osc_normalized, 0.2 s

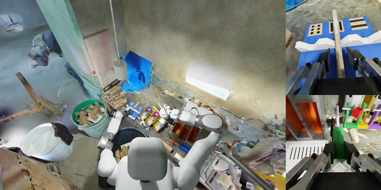R 534 -236 280, 42 -28 -86, 57 82 1, 22. L 780 187 38, 68 -37 -64, -52 -85 -7, 35. Camera -110 18 1335, 67 2 -74, 4 -100 1

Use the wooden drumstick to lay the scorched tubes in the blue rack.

[0.036, -0.126, -0.168, -0.050, -0.074, 0.042, 1.00, 0.032, -0.013, -0.061, 0.000, -0.001, -0.004, 0.49]
